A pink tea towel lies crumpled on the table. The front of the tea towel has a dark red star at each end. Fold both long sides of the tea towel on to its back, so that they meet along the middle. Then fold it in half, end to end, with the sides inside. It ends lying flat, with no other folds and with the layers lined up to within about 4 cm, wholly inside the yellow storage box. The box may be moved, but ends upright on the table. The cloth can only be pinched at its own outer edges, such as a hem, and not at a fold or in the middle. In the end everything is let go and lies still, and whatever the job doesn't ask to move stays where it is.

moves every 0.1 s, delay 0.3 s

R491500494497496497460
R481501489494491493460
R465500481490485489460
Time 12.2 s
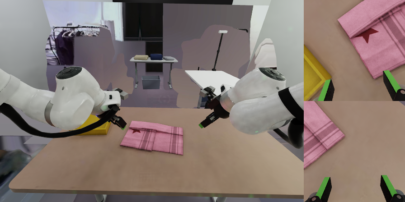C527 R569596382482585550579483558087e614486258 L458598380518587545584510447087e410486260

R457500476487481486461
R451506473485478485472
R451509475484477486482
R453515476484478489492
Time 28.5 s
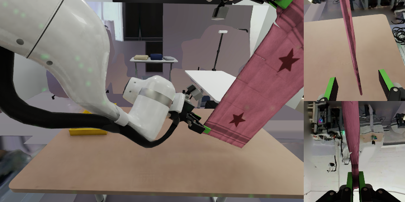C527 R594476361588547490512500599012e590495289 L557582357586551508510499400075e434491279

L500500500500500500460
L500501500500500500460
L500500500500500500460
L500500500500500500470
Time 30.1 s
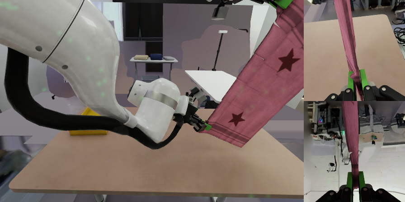C527 R594476361588547490511500599012e591495288 L558582357585551509510500400013e434491278

R498510502503495516490 L440473507501500517490
R498508502502498509490 L462485504500500511490
R498509503502498509490 L463485504500500512490
R494515509503496512490 L456480509502500516490
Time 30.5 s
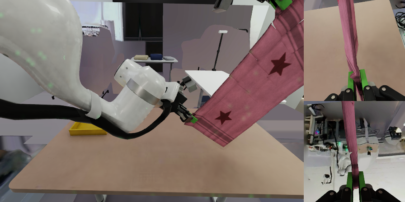C527 R593478361578563498504498600012e594493286 L537572361574566512511506401013e423488272

R494520511504494517490 L437468515502499519490
R493527516504495516490 L437470519501499519490
R489534522505496515490 L446478524502499519490
R486542531505496516490 L451482533502499520490
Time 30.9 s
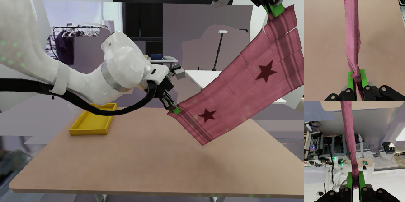C527 R592483364565575505499494600012e599491282 L518563366559580514509510401013e413486267

R485544534505496516490 L450482537502499520490
R484547540504497515490 L455487543502499518490
R482547544503498514490 L460490545502499515490
R482545547503499514490 L465494547501499514490
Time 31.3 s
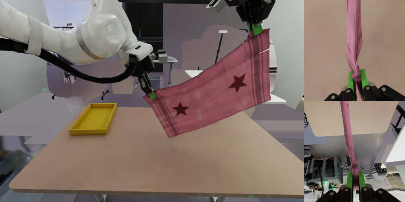C527 R586498376546587515495486599012e605488276 L495554379534592518507516402013e410486266

R482542547503499514490 L468494548501499515490
R481540548502499513490 L472494550501500513490
R480538550501500512490 L474495550501500512490
R480535553501500511490 L474495551501500511490
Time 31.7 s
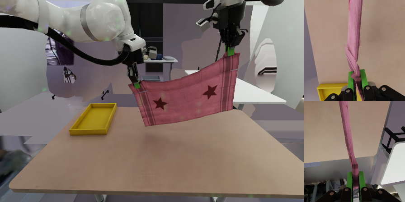C527 R579518396528594520496480598012e606489280 L480551399513597521504520402013e417488277

R480533553501499510490 L477495552501500510490
R481530552501499510490 L480496552501500510490
R481529553501500510490 L480496552501499510490
R485521543501500508490 L487496541501499508490
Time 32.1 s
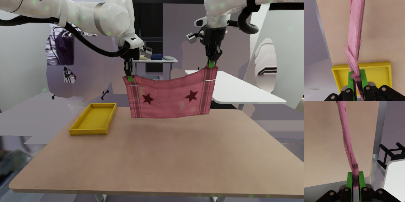C527 R572534418512597523498477597012e604494293 L470550420498597523501523403013e426495293

R489514531500500506490 L492497530500500505490
R494502512500500503490 L495497513
R497499503 L497497504
R499499498 L500498498
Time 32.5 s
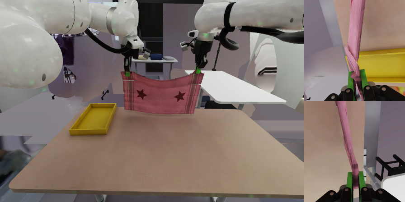C527 R566544436501597524501476597012e602501306 L464550438487596524499524403013e433505308

L499499498
hold
hold
hold
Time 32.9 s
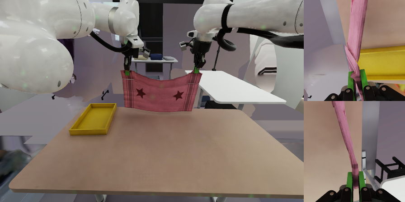C527 R566544437500597524501476597012e601503309 L464549439486596524499524403013e434508311

hold
R500506489 L500506490
R500512479 L500511479
R500516470502500500490 L500516469502500501490
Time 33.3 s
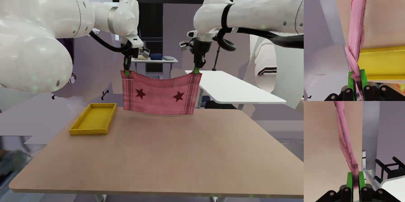C527 R566544436500597524501476597012e602501306 L464549439486596524499524403013e433506309

R500518467 L499517466
R500520466 L499520466
R500519467 L498519467
R500518468 L499518468
